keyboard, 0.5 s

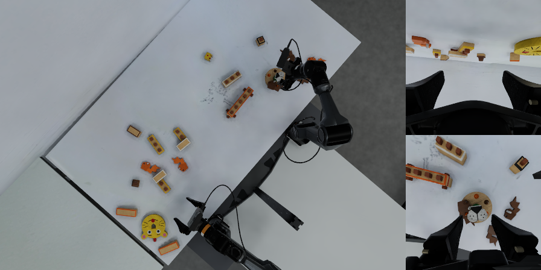R 347 1231 309, -23 97 9, 41 1 91, 61. L -91 1249 -276, -74 46 49, -52 8 -85, 100. Camera 1340, 0 100 4, 100 0 0

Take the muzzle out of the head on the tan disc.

R> a1 f13 w2
